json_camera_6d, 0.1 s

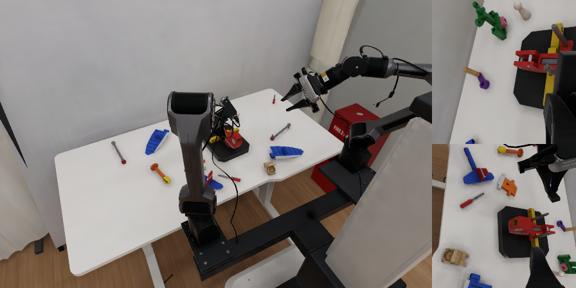R 246 -138 895, -74 44 52, -39 -90 21, 32. L 6 -83 1038, 15 -6 99, 55 83 -3, 10. Camera 840, 0 -73 -68
{"right": {"position": [0.246, -0.138, 0.895], "rotation": [-0.553, 0.049, -0.832, -0.390, -0.898, 0.206], "gripper": 0.032}, "left": {"position": [0.006, -0.083, 1.038], "rotation": [0.820, -0.548, -0.163, 0.551, 0.834, -0.033], "gripper": 0.010}}

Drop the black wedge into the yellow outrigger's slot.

{"right": {"position": [0.245, -0.138, 0.895], "rotation": [-0.545, 0.058, -0.836, -0.400, -0.895, 0.199], "gripper": 0.033}, "left": {"position": [0.069, -0.108, 1.016], "rotation": [0.792, -0.457, -0.406, 0.494, 0.869, -0.014], "gripper": 0.000}}
